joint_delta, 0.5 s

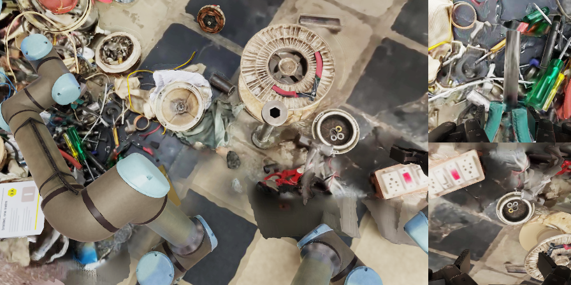R joints 45 -127 111 -95 -71 -40, 372 -361 412, 47 1 -88, 0 100 1, 87. L joints -48 -113 -84 281 98 -26, 524 645 177, -17 6 -98, -91 37 18, 55. Camera 155 101 1280, 23 5 -97, 7 -100 -4

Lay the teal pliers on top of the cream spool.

R500500500500500500501 L396572508430466507465
